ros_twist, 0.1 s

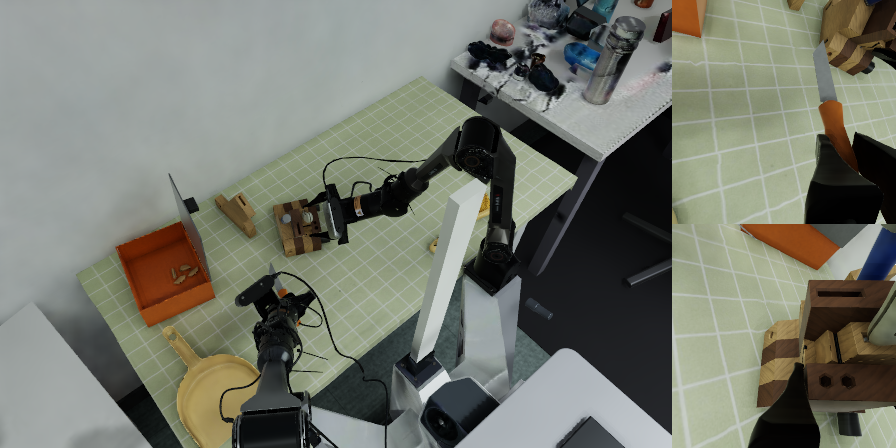R 346 -36 91, 64 56 -52, 75 -33 57, 64. L 192 153 107, 54 -44 -72, -20 -89 40, 22. Camera -321 443 1147, 47 -39 -79, -64 -77 0

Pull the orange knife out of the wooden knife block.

right_twist: {linear: {x: 0.000, y: 0.000, z: 0.000}, angular: {x: 0.00, y: 0.00, z: 0.00}}
right_gripper: {position: 0.053}
left_twist: {linear: {x: -0.013, y: -0.025, z: -0.031}, angular: {x: 0.34, y: -0.42, z: -0.50}}
left_gripper: {position: 0.011}
